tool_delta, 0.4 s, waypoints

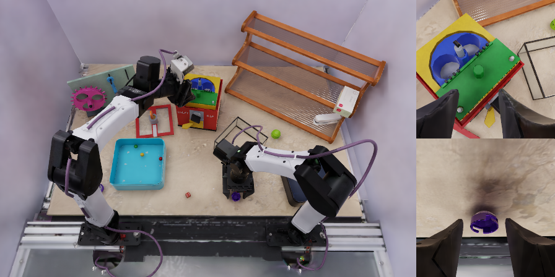R 116 942 293, -1 100 0, 100 1 0, 52. L -52 741 594, 73 42 54, 59 0 -81, 49. Camera 963, 2 88 48, 100 -2 0

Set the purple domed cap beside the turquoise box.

R500500500500500500461 L500500500500500500499
